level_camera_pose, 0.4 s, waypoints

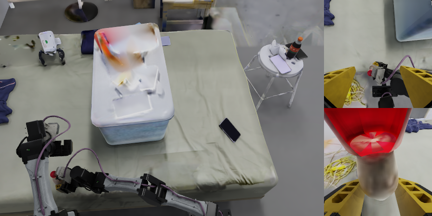R -435 1280 425, -90 41 15, 17 2 99, 52. L -402 1039 485, -3 88 46, 100 0 7, 94. Camera 1354, 3 83 55, 100 -4 0
R391820356410541515517502599052 L400760371497588546600500507094

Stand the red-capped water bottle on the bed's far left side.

R391821357411540520522500598012
